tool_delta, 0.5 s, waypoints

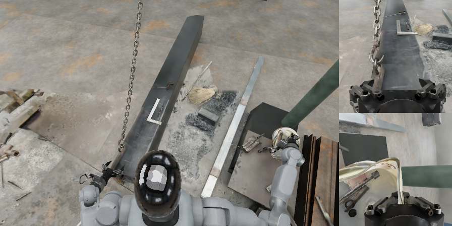R 822 1115 597, 52 46 72, 32 -89 33, 9. L -343 1225 432, 26 57 78, 95 -1 -31, 97. Camera 1382, 0 82 57, 100 0 0

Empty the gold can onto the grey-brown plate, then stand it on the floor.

R459485507474497502491
